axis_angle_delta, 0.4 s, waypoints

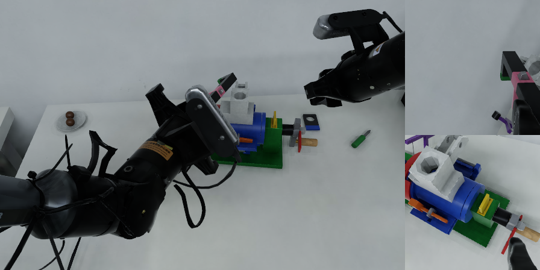R 411 -156 193, 56 29 -78, 33 -94 -11, 23. L 378 33 207, 90 -41 -14, -35 -51 -78, 14. Camera -12 20 547, 69 4 -72, 0 -100 -5

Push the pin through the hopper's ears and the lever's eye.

right position: 4.7 4.4 -3.2; rotation: 0.78 0.62 -0.12 34.8; gripper: 2.4
left position: 3.2 -2.8 1.3; rotation: -0.88 0.25 0.40 38.3; gripper: 0.0
